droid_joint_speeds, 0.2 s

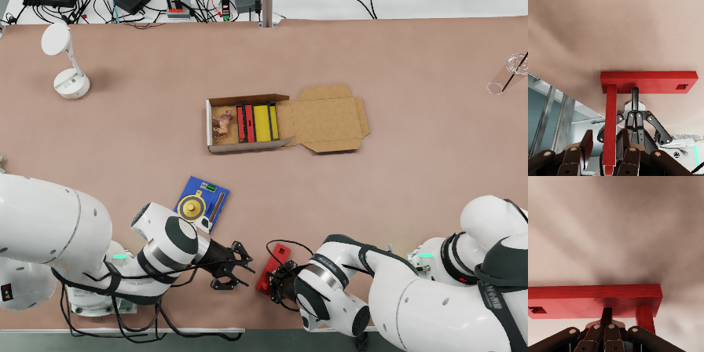R joints -40 -31 139 -132 -118 170 -17, -45 7 30, 30 54 -78, -87 49 0, 0. L joints -77 0 -16 -157 -136 152 -22, -55 70 120, -36 -67 -65, 88 -47 -1, 35. Camera -91 14 1037, 34 1 -94, 0 -100 -1

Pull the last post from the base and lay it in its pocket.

[0.00, 0.00, 0.00, 0.00, 0.00, 0.00, 0.00, 1.00, -0.02, 0.22, -0.02, 0.16, -0.20, 0.01, 0.18, 0.56]
